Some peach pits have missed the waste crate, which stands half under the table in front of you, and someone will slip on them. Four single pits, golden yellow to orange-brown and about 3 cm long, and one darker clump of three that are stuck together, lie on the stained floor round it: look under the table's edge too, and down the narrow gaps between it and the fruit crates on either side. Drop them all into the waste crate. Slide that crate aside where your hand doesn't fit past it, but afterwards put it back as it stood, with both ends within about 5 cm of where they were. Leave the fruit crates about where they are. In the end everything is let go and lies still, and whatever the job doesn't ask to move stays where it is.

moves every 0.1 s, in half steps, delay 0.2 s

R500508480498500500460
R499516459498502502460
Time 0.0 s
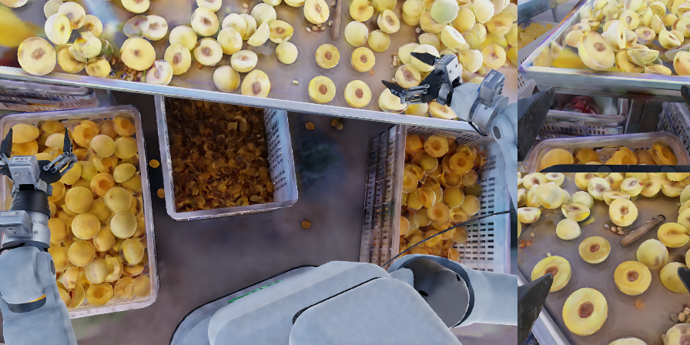C577 R612727353441556558571502571102e684693220 L424731309492528596600502508102e450739154

R497528426494502501460
R492536405492504501479e486462410
R489544392487504502491e481442401
R490554384484504499500
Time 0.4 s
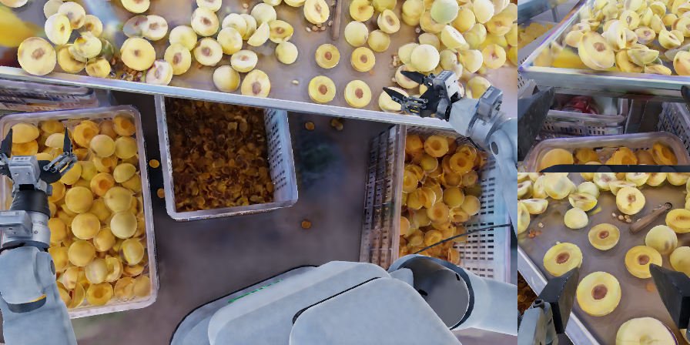C577 R612731343441557558572504569058e682693211 L424731309492528596600502508102e450739154

R491564391484506499500
R486572396482506499500e470442428
R486588408480508498500e480436454
R487600414476508496500
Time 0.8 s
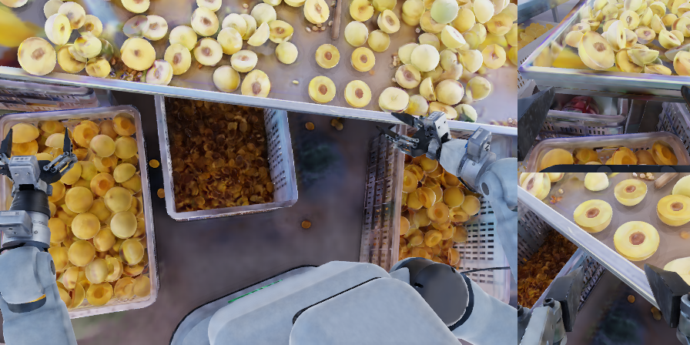C577 R611742322444562554575511565053e677685193 L424731309492528596600502508102e450739154

R485608424476510496500
R483608434478510496500
R482612440478510496500
R480614444477510494500
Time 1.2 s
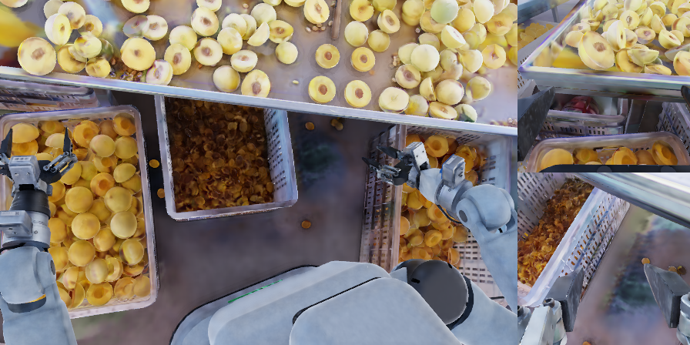C577 R609762307450571549580517558053e675677188 L424731309492528596600502508102e450739154

R477614447477510492500
R475614449479512492500
R475614449479512490500e530528581
R473614446478512488500e531534599
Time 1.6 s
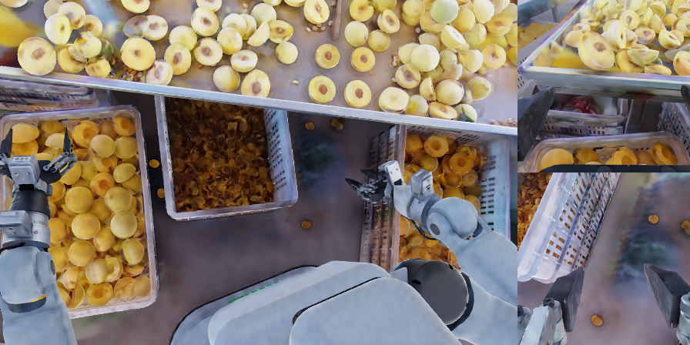C577 R606785297458581541586520548053e678680196 L424731309492528596600502508102e450739154

R473614444476510486500
R473614446478512486500
R472612450478512486500
R470612450477512484500e485606573
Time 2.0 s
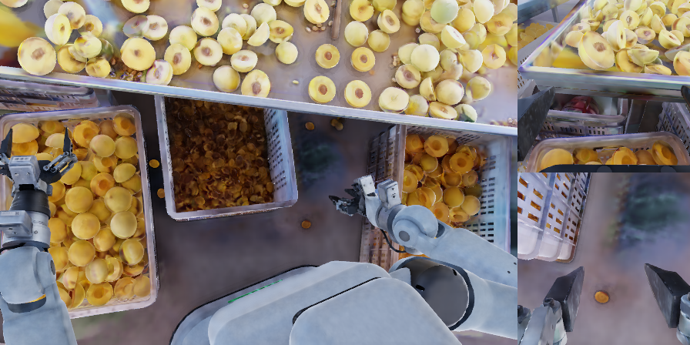C577 R603808287471590532592517536053e683690212 L424731309492528596600502508102e450739154

R469612456477510482500e466622553
R469610456477508482500
R470596464478510484500
R472580473482508487500e446594519
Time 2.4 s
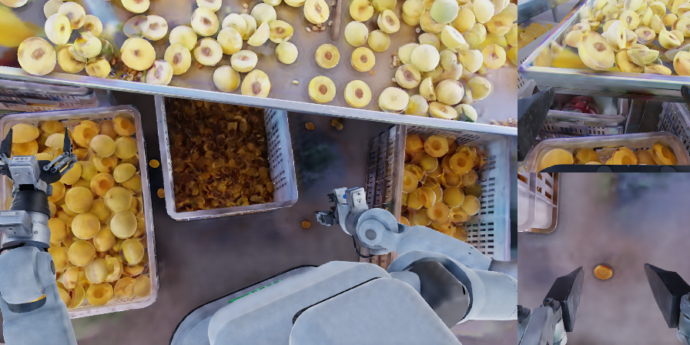C577 R599831276486597518596510525053e679712223 L424731309492528596600502508102e450739154

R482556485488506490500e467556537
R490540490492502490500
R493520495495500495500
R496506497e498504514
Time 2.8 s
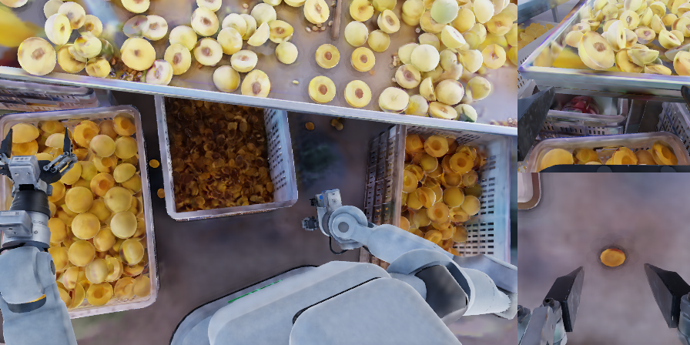C577 R595845271495600507598503519053e670729225 L424731309492528596600502508102e450739154

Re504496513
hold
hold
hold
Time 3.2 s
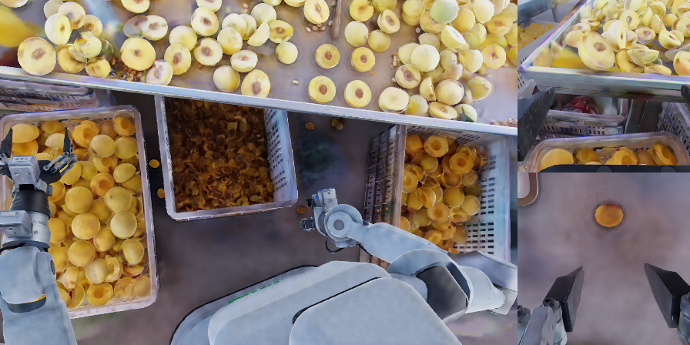C577 R594847270496600505598502519053e668731227 L424731309492528596600502508102e450739154

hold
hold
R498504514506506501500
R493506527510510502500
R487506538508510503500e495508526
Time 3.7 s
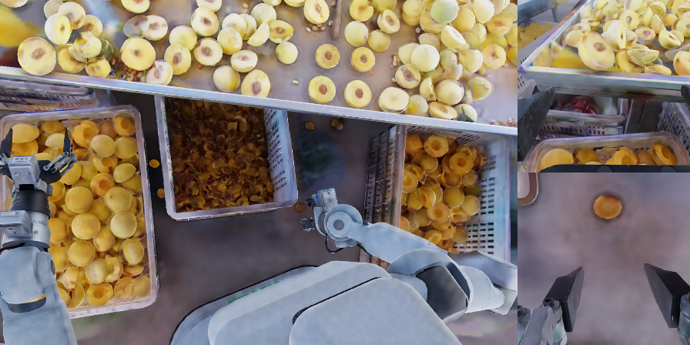C577 R594847271497600506598502519053e668732227 L424731309492528596600502508102e450739154

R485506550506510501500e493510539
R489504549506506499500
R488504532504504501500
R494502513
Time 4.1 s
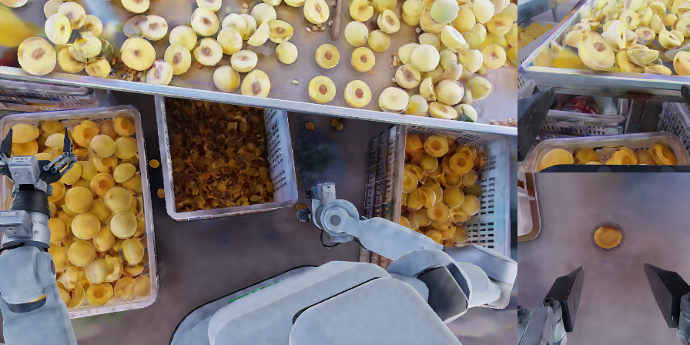C577 R592848280497599512599502512053e667733231 L424731309492528596600502508102e450739154

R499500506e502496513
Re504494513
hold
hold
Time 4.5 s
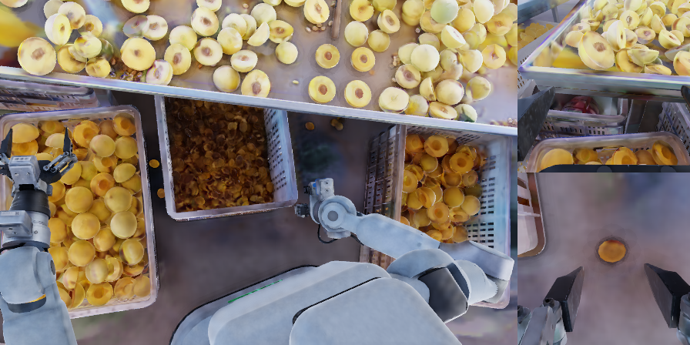C577 R591848282496599513599502511053e666735233 L424731309492528596600502508102e450739154

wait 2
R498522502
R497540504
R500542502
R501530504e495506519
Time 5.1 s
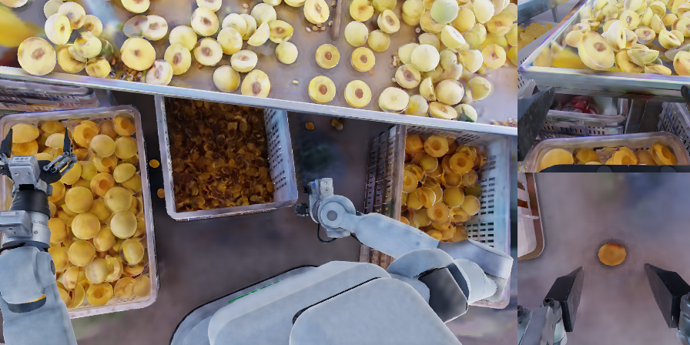C577 R591851282496599513599503511053e665735234 L424731309492528596600502508102e450739154

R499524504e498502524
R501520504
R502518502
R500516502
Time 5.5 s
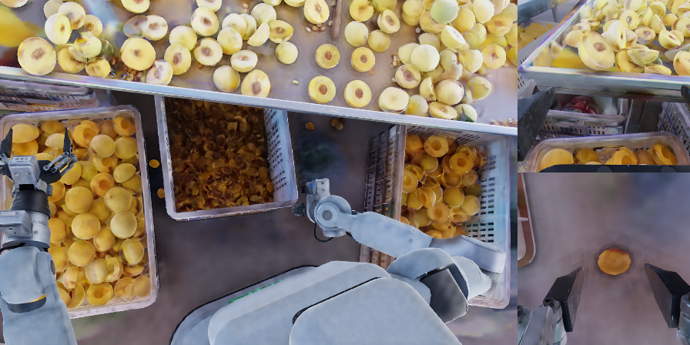C577 R591857283496599513599502511053e663737236 L424731309492528596600502508102e450739154

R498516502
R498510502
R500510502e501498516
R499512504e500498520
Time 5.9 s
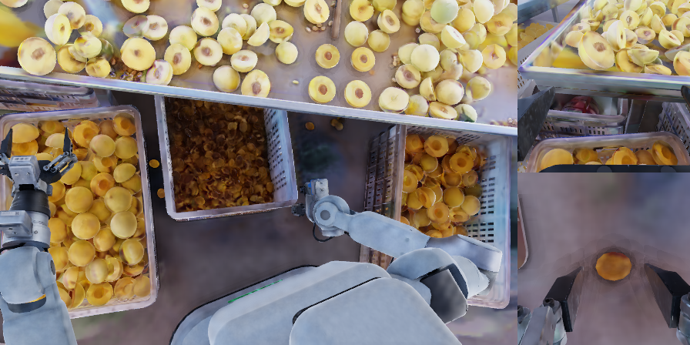C577 R591860283496599513599502511053e662738237 L424731309492528596600502508102e450739154

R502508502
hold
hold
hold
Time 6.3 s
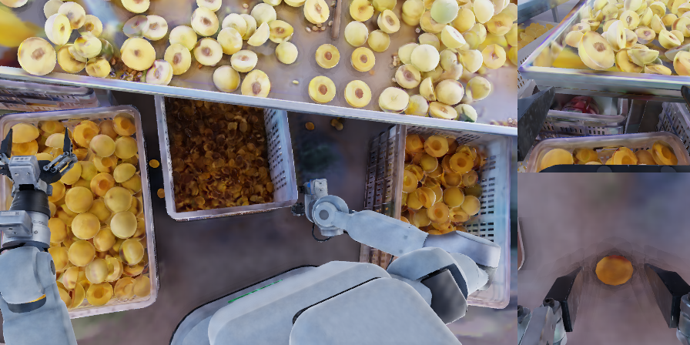C577 R591861283496599513599502511053e662738239 L424731309492528596600502508102e450739154

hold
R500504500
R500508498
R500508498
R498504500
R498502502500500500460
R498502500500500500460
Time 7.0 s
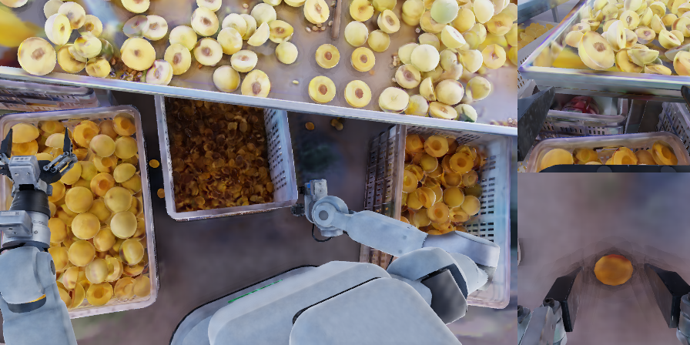C577 R591862283496599513599502511053e662739239 L424731309492528596600502508102e450739154

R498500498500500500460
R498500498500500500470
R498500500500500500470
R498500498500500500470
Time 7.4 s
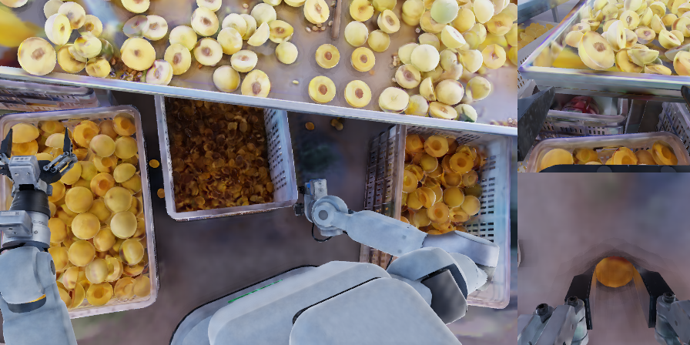C577 R591863283496599513599502511031e662738239 L424731309492528596600502508102e450739154

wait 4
R500480498500498502490
R501458496499496504490
R504426501501494506490
R501404504501494506490
R500390512501492506490
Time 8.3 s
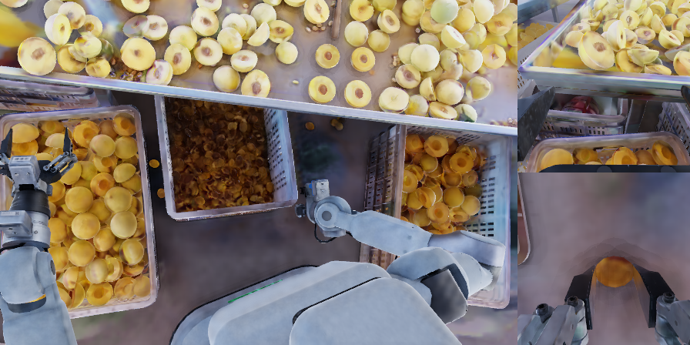C577 R591857282494599512599504512031e665735240 L424731309492528596600502508102e450739154

R494382521501490508490
R495382530503492509490
R494382535503492507490
R491384537503490507490
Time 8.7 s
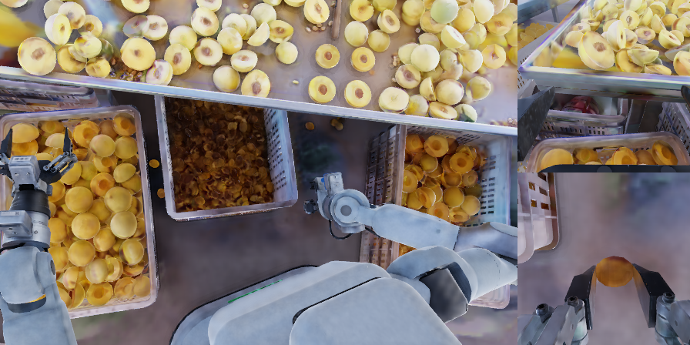C577 R591836284489599511598509517031e674721244 L424731309492528596600502508102e450739154

R486384544505490507490
R478386545507492507490
R471388548507492507490
R459392550508490510490
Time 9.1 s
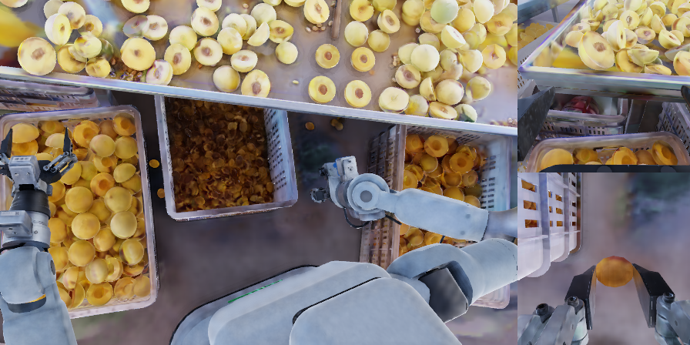C577 R589813290484598511597513522031e679704252 L424731309492528596600502508102e450739154

R450396554510490510490e499462528
R426416548510490512490
R410430549512490514490
R389464539509490516490
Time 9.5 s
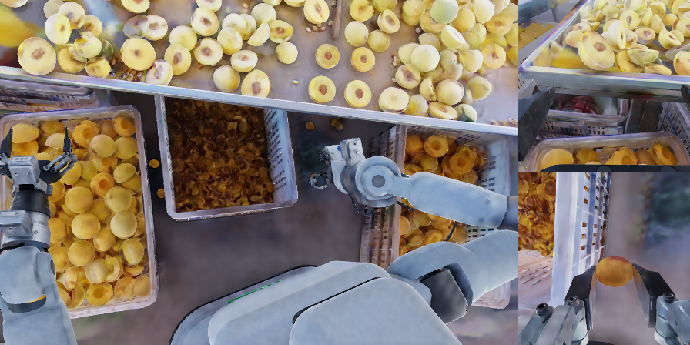C577 R579791300477596515594518530031e678700258 L424731309492528596600502508102e450739154

R384488538510490514490
R385522528508492512490e426608538
R395544528507494507490e428580542
R420556518503494505490
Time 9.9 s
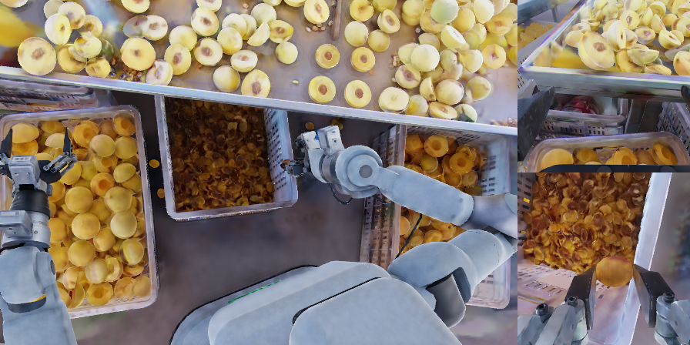C577 R556788307466592519589525537031e668722260 L424731309492528596600502508102e450739154

R438554515504496503490
R462542509e473514526
R473530505500498502490e486492534
R490512510
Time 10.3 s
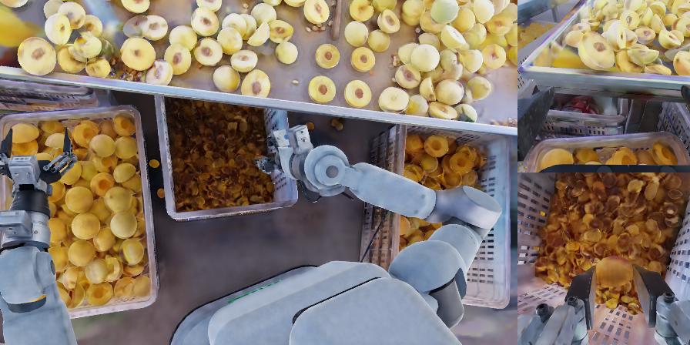C577 R543798309463591521588526541031e658733265 L424731309492528596600502508102e450739154

R501506506
R501500504
R501500504
R501500504
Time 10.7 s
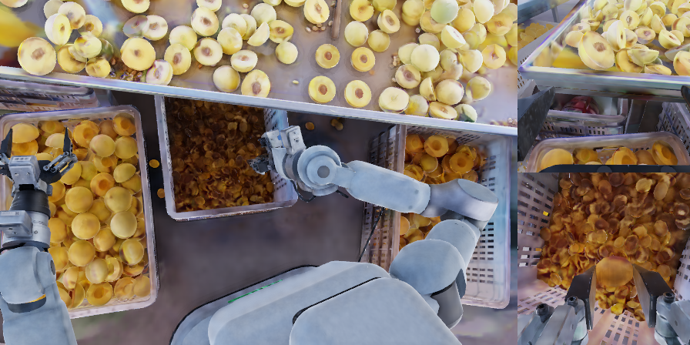C577 R541800310463590520587527541031e656732268 L424731309492528596600502508102e450739154

R501500504
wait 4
R502500500500500500522
R500500500500500500522
R500500500500500500519
R500500500500500500506
hold
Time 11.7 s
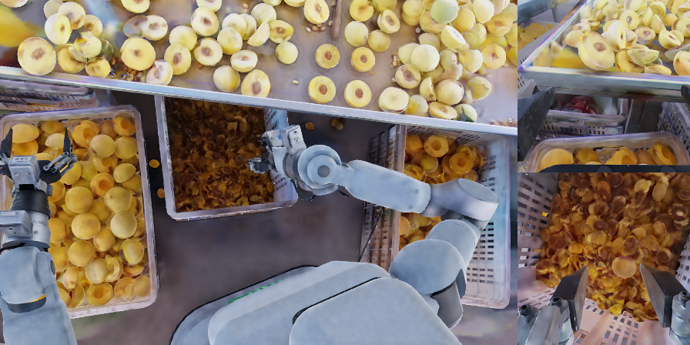C577 R541800310463590520587527541049e656732269 L424731309492528596600502508102e450739154

hold
hold
R516484503502502498500
R530470505506506499500
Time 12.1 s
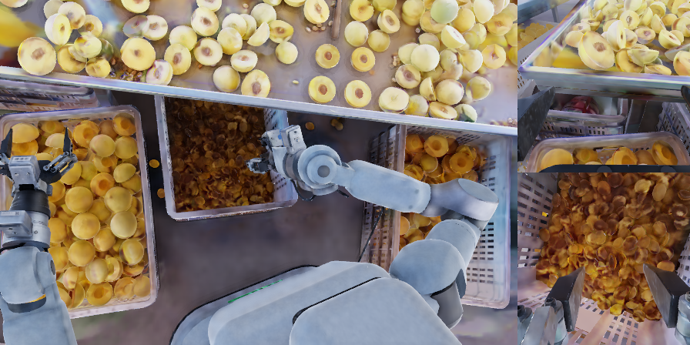C577 R541800310463590520587527541052e657731268 L424731309492528596600502508102e450739154

R554450507510510500500
R570442506513510498500e565408497
R590446510515514497500e575386491
R598456507515514497500
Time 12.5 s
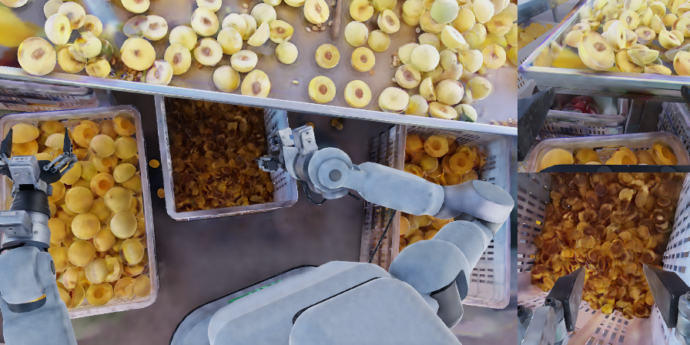C577 R549794312465590527590524537052e663724267 L424731309492528596600502508102e450739154

R607486505513518494500
R610508507513520494500
R604544500511520494500
R596570499512522492500
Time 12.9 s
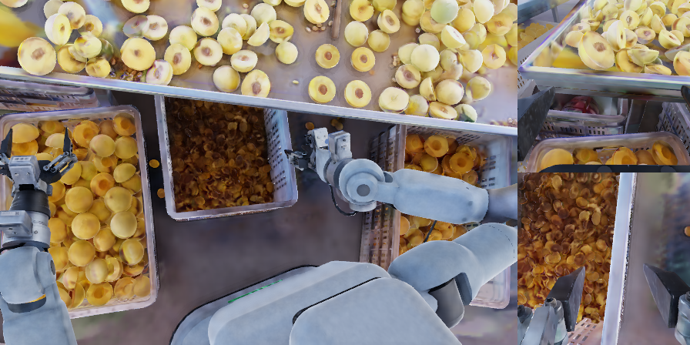C577 R570787316471586542594518528052e676702264 L424731309492528596600502508102e450739154

R576598493507522493500e503536474
R562610497505520493500
R548616504505522495500
R538616513505522495500
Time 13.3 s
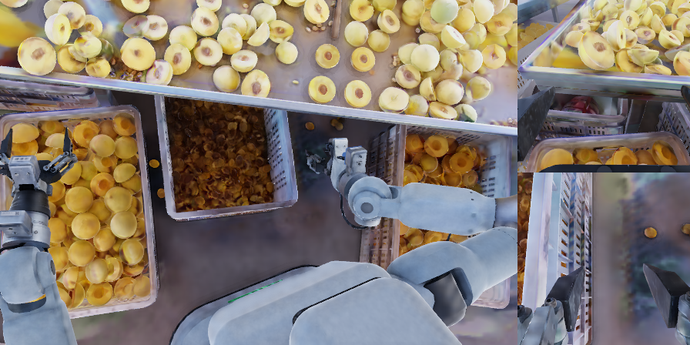C577 R586800318482582554598512515052e678698260 L424731309492528596600502508102e450739154

R530616524501520494500
R528612537501520494500
R524602557501520494500e450598473
R521598565499520494500e443594480
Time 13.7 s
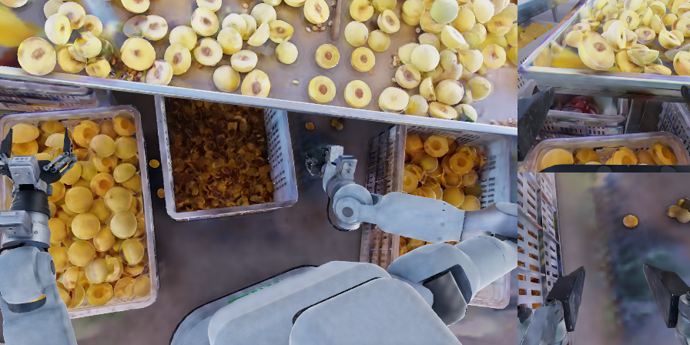C577 R593822322492581558600509501052e673718254 L424731309492528596600502508102e450739154

R520586581497522495500
R518576591495520495500
R517554588494518497500
R515540578492516497500
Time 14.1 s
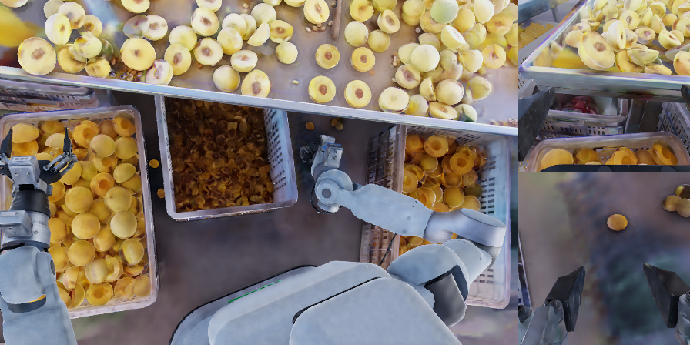C577 R596842335503582557599505487052e662735252 L424731309492528596600502508102e450739154

R512524559494510497500
R508512544496508499500e470522511
R506506521e484514499
R503500509
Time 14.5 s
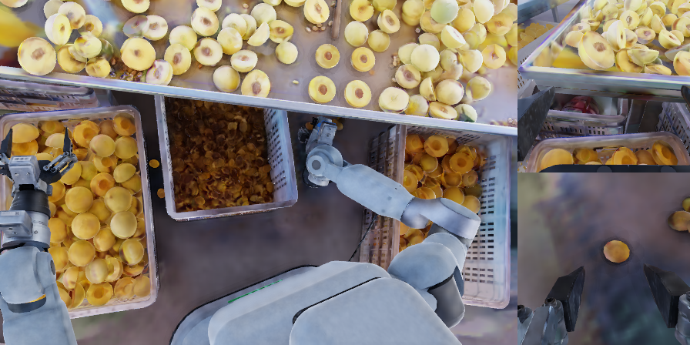C577 R598849348509585552598503478052e652743257 L424731309492528596600502508102e450739154

hold
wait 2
R503520509
R508538514
R510542512
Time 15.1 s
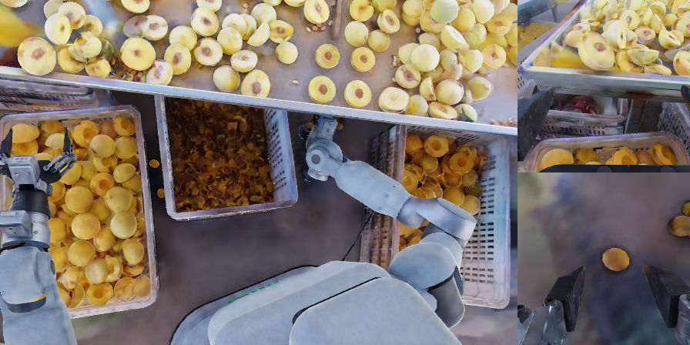C577 R598850350510585552597503477052e650744257 L424731309492528596600502508102e450739154

R511530508
R506522509
R505520509
R503518509
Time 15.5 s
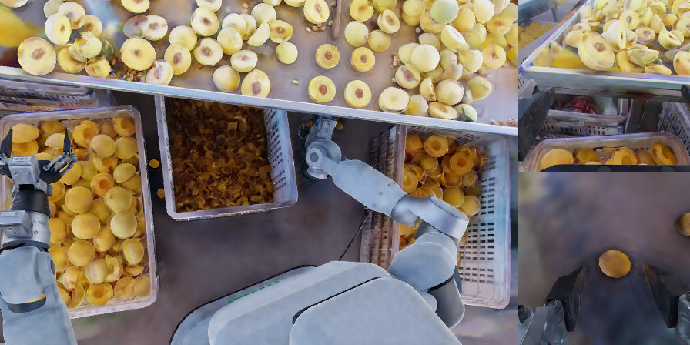C577 R600857352510585551597503477052e646746258 L424731309492528596600502508102e450739154

R501516506
R501514506
R501510504
R501508504
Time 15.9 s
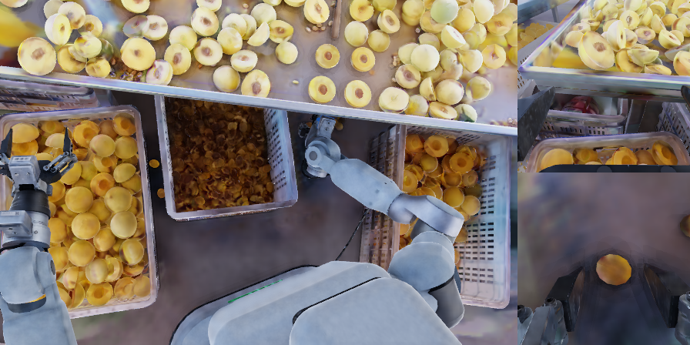C577 R600861354510585551597503477052e645747259 L424731309492528596600502508102e450739154

R501510506
R499508504
R500504502500500498460
R498500502502500500460
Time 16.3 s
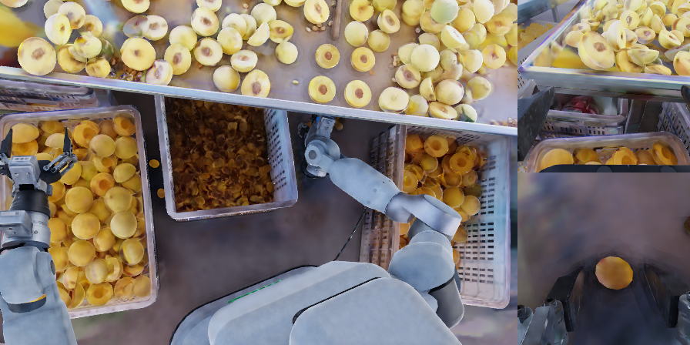C577 R601862355510585551597503477052e643748259 L424731309492528596600502508102e450739154

R498500500502500500460
R500502498500500500472
R501502496498500500472
R500502498500500500472
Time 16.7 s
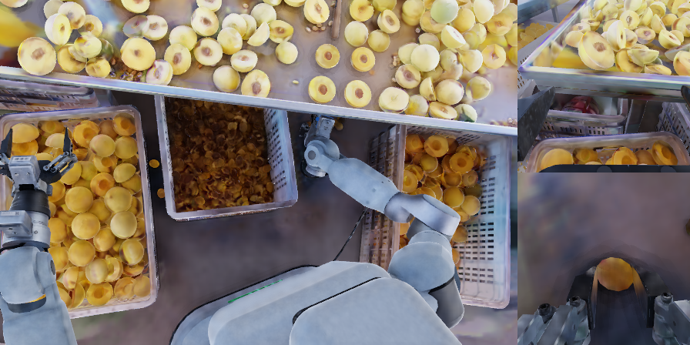C577 R601862355510585552597503477029e643748259 L424731309492528596600502508102e450739154

hold
hold
hold
hold
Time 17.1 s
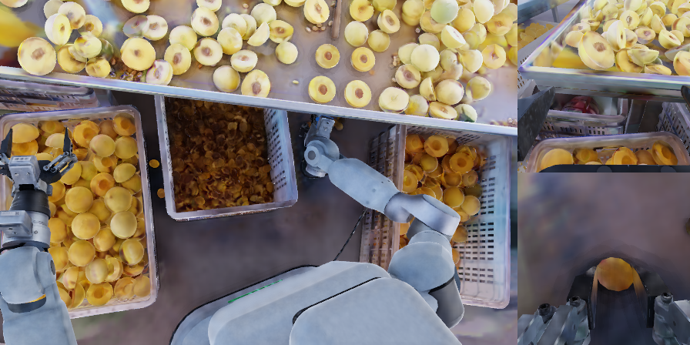C577 R601862355510585552597503476029e643748259 L424731309492528596600502508102e450739154

R498480489504496501490
R496460479508494499490
R489434461514490500490
R479418447518488503490
R476408431520486504490
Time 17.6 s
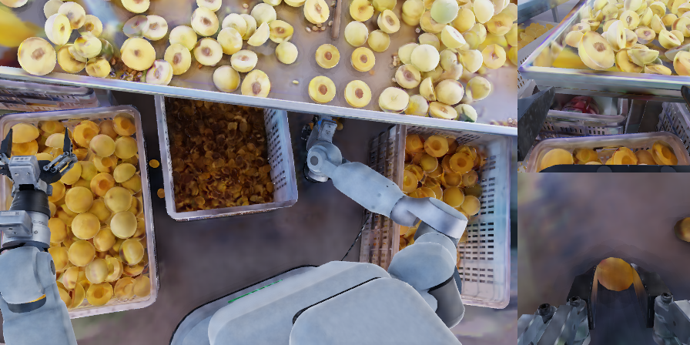C577 R601855352509581558598504480029e650745255 L424731309492528596600502508102e450739154

R471404426520484504490e564456446
R469402423515484505490e560452450
R473400426513486506490
R470392438513484504490
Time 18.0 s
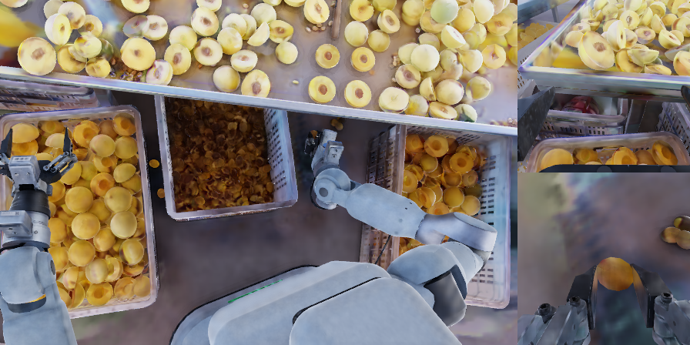C577 R597836338501573569599507491029e662735248 L424731309492528596600502508102e450739154

R466392441511484504490
R460388450509484506490e541442487
R457388456507484505490e536442490
R453384469505484505490
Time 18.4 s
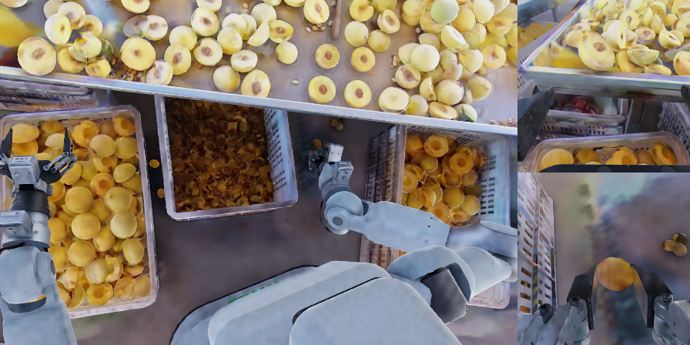C577 R592817328493567574600509501029e671725244 L424731309492528596600502508102e450739154

R443386476503482507490
R424396480503480507490
R410410480501478506490e498506500
R390442478499476506490e478550488
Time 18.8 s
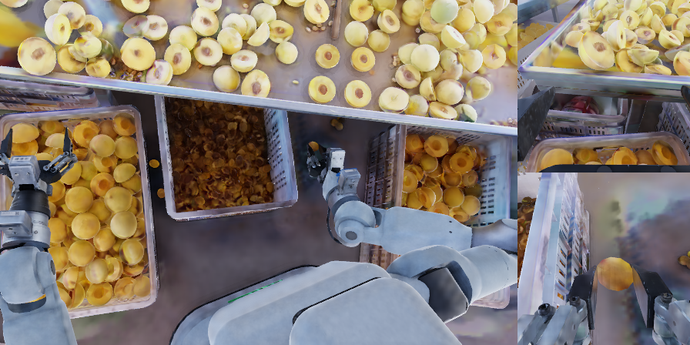C577 R582796321482565574598512513029e676716245 L424731309492528596600502508102e450739154

R380468477497476508490
R383508473493478507490
R389534472491480505490
R415552475492484501490e444576486
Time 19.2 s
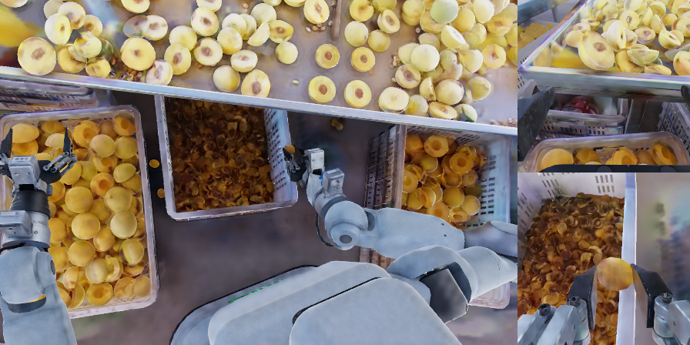C577 R561788316468566568594515530029e672724244 L424731309492528596600502508102e450739154

R434552482494488499490e454558486
R459542489496494499490
R473528493498496500490
R488512498
